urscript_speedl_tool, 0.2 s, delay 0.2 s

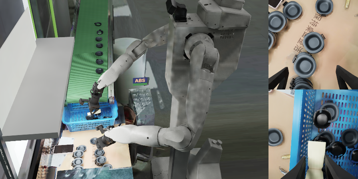R -302 1260 1556, -28 96 -5, -26 -2 96, 30. L -194 1273 1250, -31 86 39, 80 2 60, 73. Base. Head -6 61. Camera 1418, 0 56 83, 100 0 0

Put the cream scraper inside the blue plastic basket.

speedl(in_tool([-0.020, 0.036, 0.056, -0.03, 0.01, 0.04]), a=5) # right
rq_move(187) # right
speedl(in_tool([0.016, -0.021, -0.012, 0.03, 0.02, 0.01]), a=5) # left
rq_move(47) # left
set_base([0.000, 0.000, 0.00])
set_head([0.00, 0.00])
